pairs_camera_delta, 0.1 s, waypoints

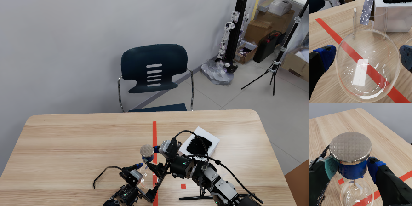R -21 177 741, -85 -16 50, 47 -66 58, 40. L -16 270 850, 64 -47 62, 77 47 -44, 89. Camera 891, -3 -66 -75

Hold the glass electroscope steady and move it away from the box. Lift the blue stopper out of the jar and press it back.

R: position x=+0 y=-16 z=-17 rotation rx=+0.9 ry=+0.4 rz=+0.0 grip=-40 | L: position x=+0 y=+0 z=+0 rotation rx=+0.2 ry=+0.3 rz=+0.0 grip=-41
